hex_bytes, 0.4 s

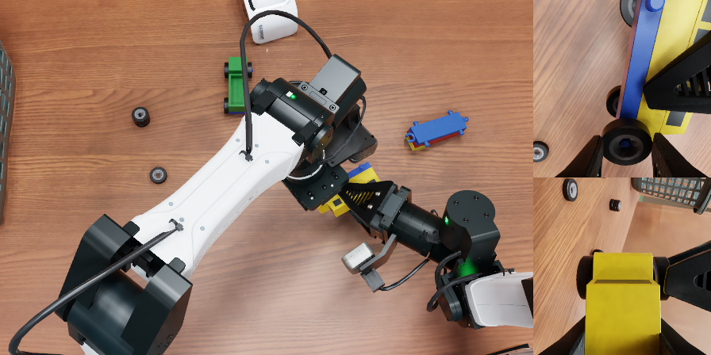R 126 800 260, -81 21 55, -24 -97 2, 31. L 82 775 255, 24 97 -2, 58 -16 -80, 27. Camera 916, 2 94 33, 100 -2 0

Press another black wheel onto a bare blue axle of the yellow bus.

8008018037FC7FF7FAFFF8007F88657CB7C77F0C15
